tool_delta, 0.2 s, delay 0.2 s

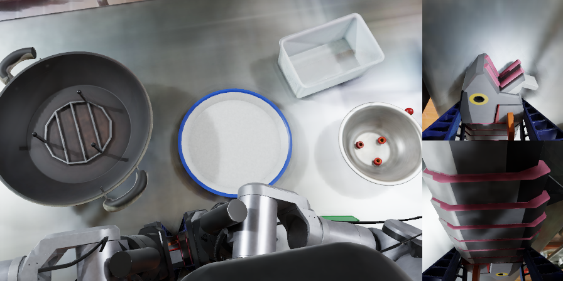R -57 821 12, -39 91 -10, 24 0 -97, 72. L -83 822 4, 24 97 7, -28 0 96, 68. Camera 838, 0 95 31, 100 0 0

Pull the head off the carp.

R501500500500500500459 L509500497500499500459
